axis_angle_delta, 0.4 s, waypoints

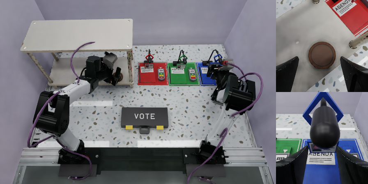R 490 -429 93, 100 0 0, 0 -100 0, 53. L 424 148 116, 70 -50 -52, -58 -81 0, 85. Camera -176 -5 964, 49 2 -87, 0 -100 -2

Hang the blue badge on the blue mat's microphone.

right position: 0.0 0.0 -0.2; rotation: 0.61 0.71 0.36 0.1; gripper: 1.9
left gripper: 8.5
